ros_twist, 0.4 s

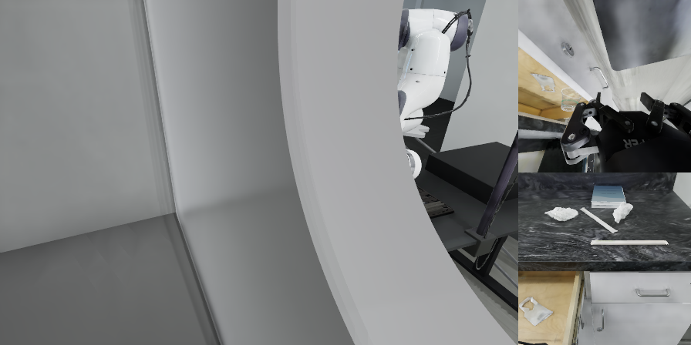R 194 294 -42, 14 53 -84, -95 30 3, 87. Camera 842 876 685, -30 -82 -49, -94 35 0

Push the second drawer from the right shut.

twist: {linear: {x: -0.004, y: -0.001, z: -0.026}, angular: {x: 0.00, y: 0.00, z: 0.00}}
gripper: {position: 0.087}
